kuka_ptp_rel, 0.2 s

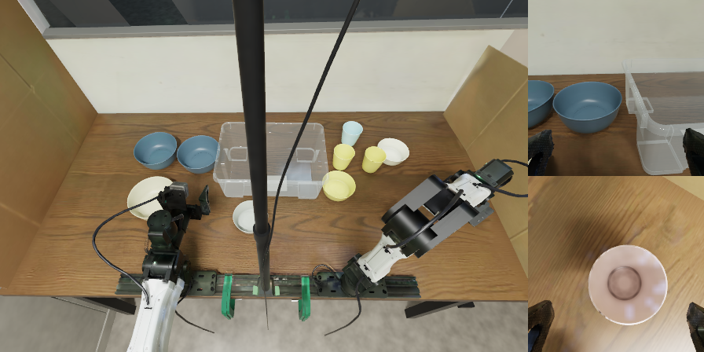R joints -57 92 63 -27 -1 -1, 221 -594 132, 31 -45 -84, -84 -54 -1, 93. L joints -4 0 2 -6 5 -2, 241 228 187, 99 -12 -8, -12 -99 4, 93. Camera -190 -15 882, 56 3 -83, 2 -100 -2

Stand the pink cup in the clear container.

R: PTP_REL {A1 0.02, A2 -0.28, A3 -0.65, A4 0.74, A5 0.10, A6 -0.02}
